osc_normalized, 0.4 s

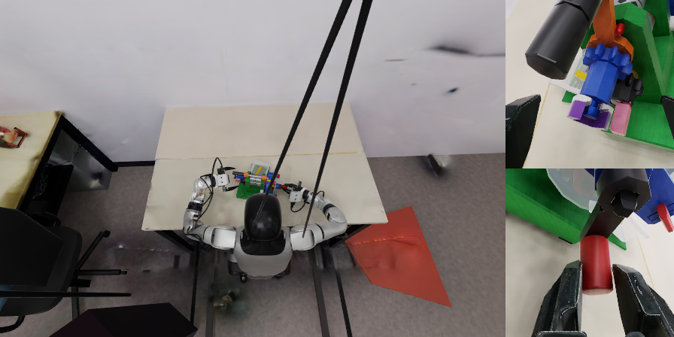R 311 -125 54, 51 78 -37, 70 -12 71, 20. L 319 129 143, 39 -83 -40, -87 -18 -46, 81. Camera -179 24 1119, 49 2 -87, 1 -100 -1

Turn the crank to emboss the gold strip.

[-0.077, 0.015, -0.022, 0.000, 0.000, 0.000, 1.00, 0.000, 0.000, 0.000, 0.000, 0.000, 0.000, -1.00]
